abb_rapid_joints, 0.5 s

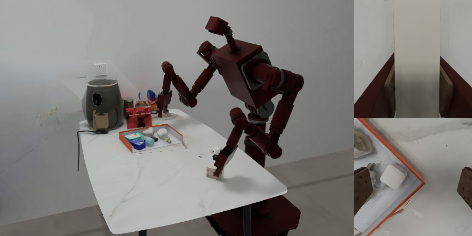R joints 161 -96 -91 -103 -15 137 31, 372 -289 120, 12 -10 -99, -62 -78 0, 74. L joints 46 93 -86 -118 -13 118 36, 306 373 34, 22 -25 -94, -75 -66 0, 23. Camera 986 1678 841, -32 -88 -34, -94 34 0
T_ROB_R: MoveAbsJ [160.7,-96.1,-90.7,-102.9,-15.2,137.3,30.9], vmax, fine, tool0;
T_ROB_R: g_MoveTo 73.7;
T_ROB_L: MoveAbsJ [46.2,93.4,-86.1,-117.7,-12.9,118.1,36.5], vmax, fine, tool0;
T_ROB_L: g_MoveTo 22.7;

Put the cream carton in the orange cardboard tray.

T_ROB_L: MoveAbsJ [42.2,93.5,-86.2,-120.8,-14.2,125.0,34.2], vmax, fine, tool0;
T_ROB_L: g_MoveTo 14.6;
